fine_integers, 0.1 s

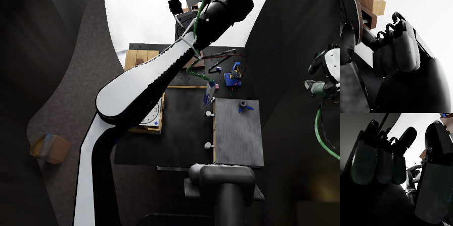R 461 -286 230, 39 52 -76, -92 19 -35, 15, tips 40 92 67, 43 54 74, 23 76 1, 39 72 -12, 53 71 -25. L 621 21 274, 4 -19 -98, 100 6 2, 4, tips 34 -87 72, 35 -61 78, 15 -76 10, 30 -76 -4, 44 -76 -15. Camera 114 81 784, 36 2 -93, 6 -100 0
46097,-28566,23020,-16478,17961,1664,1497,4034,9168,6698,4307,5437,7407,2307,7575,53,3881,7222,-1171,5295,7101,-2538,62146,2141,27396,20499,21630,-1706,383,3387,-8693,7178,3550,-6058,7794,1482,-7642,990,3048,-7620,-381,4391,-7635,-1475

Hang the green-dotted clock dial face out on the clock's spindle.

46097,-28565,23020,-16476,17961,1665,2066,4035,9117,6685,4302,5504,7380,2306,7575,52,3878,7221,-1175,5333,7114,-2489,62323,2195,27448,20492,21639,-1727,0,3388,-8720,7186,3552,-6040,7802,1482,-7642,990,3047,-7620,-382,4391,-7635,-1476
